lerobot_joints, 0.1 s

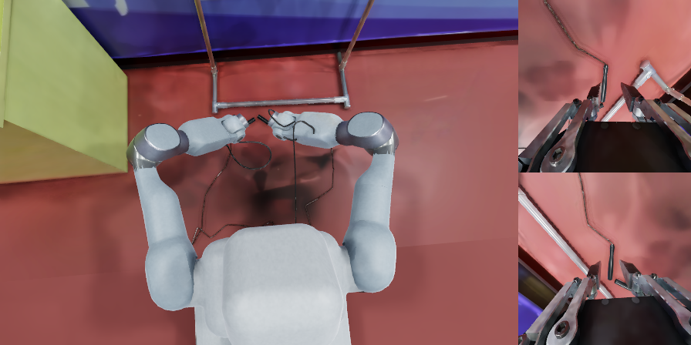R joints 16 72 -99 71 -89 38 -17, 553 -120 119, 31 -5 -95, -78 56 -28, 35. L joints -18 -76 105 -70 83 -35 17, 558 106 122, 31 5 -95, 78 55 29, 35. Camera 105 20 1434, 18 -2 -98, -8 -100 0
{"right_j1.pos": 15.6, "right_j2.pos": 72.0, "right_j3.pos": -99.2, "right_j4.pos": 71.2, "right_j5.pos": -88.7, "right_j6.pos": 38.3, "right_j7.pos": -17.2, "right_grip.pos": 35, "left_j1.pos": -18.1, "left_j2.pos": -75.6, "left_j3.pos": 105.4, "left_j4.pos": -70.2, "left_j5.pos": 82.8, "left_j6.pos": -35.2, "left_j7.pos": 17.3, "left_grip.pos": 35}

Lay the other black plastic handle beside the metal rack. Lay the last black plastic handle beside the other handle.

{"right_j1.pos": 21.9, "right_j2.pos": 66.7, "right_j3.pos": -102.4, "right_j4.pos": 80.7, "right_j5.pos": -84.5, "right_j6.pos": 37.5, "right_j7.pos": -21.3, "right_grip.pos": 36, "left_j1.pos": -23.0, "left_j2.pos": -68.8, "left_j3.pos": 105.4, "left_j4.pos": -80.2, "left_j5.pos": 80.8, "left_j6.pos": -35.9, "left_j7.pos": 21.6, "left_grip.pos": 36}
